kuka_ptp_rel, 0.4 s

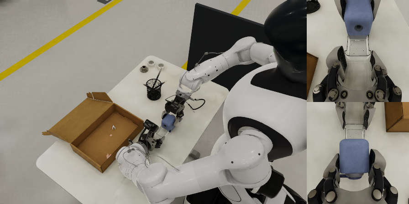R joints -33 -50 1 -91 -40 -27 20, 391 -13 54, 5 73 -68, 100 -7 0, 62. L joints 31 -54 16 -59 62 -42 43, 399 74 30, -8 -93 -37, -100 8 1, 55. Camera 47 666 1126, 35 -54 -77, -84 -54 0

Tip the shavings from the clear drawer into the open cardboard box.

R: GRIP(20.7)
L: PTP_REL {A1 1.28, A2 -1.25, A3 0.00, A4 2.65, A5 1.46, A6 0.36, A7 4.59}
L: GRIP(14.6)
